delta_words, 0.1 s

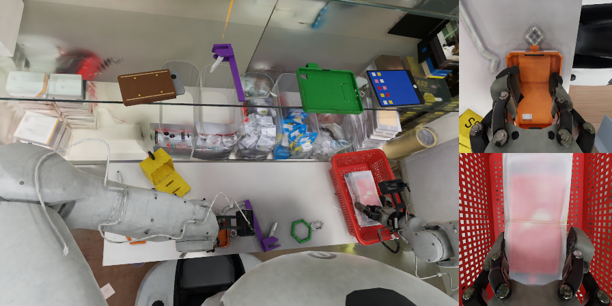R 663 820 181, -12 79 60, 98 1 18, 87. L 143 838 71, 34 94 2, 8 -1 -100, 42. Camera 855, 20 91 36, 98 -22 0

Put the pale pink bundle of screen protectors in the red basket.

R down 3 away 4 tipaway 1 close 22 L close 4
